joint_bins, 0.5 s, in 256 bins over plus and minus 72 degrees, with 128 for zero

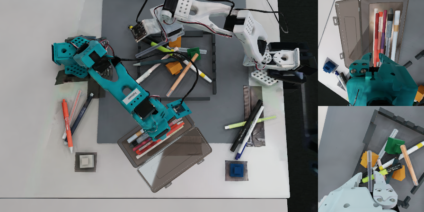R joints 15 30 -37 97 131, 47 10 78, 1 1 -100, -90 -44 -1, 19. L joints 50 29 -34 79 -6, -202 16 77, -19 -16 -97, 76 61 -24, 13. Camera -255 -14 863, 15 5 -99, 6 -100 -4

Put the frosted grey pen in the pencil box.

128 127 141 115 128 44 136 109 152 123 145 29
